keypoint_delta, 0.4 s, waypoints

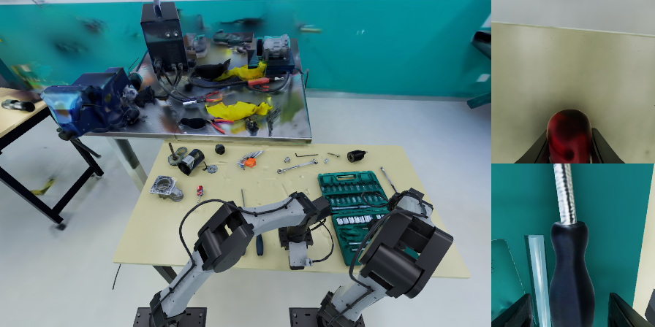R 419 765 322, 4 100 0, 4 0 -100, 52. L 141 792 327, 0 100 -5, -100 0 -4, 26. Camera 809, -2 74 68, 100 3 0

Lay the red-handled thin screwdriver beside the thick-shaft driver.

R500500500502501458499501542 L500500500482500500518500501
